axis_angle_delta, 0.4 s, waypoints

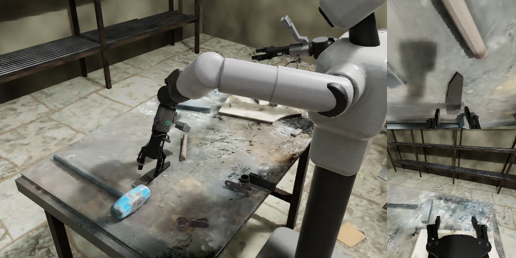R 466 -323 235, 93 25 -25, 27 -96 2, 70. L 496 346 32, 0 50 -86, -100 0 0, 57. Camera -186 1027 796, 50 -68 -54, -81 -59 0

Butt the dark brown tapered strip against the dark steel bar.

left position: -0.2 -0.2 -1.6; rotation: -0.66 0.73 0.19 0.4; gripper: 5.7
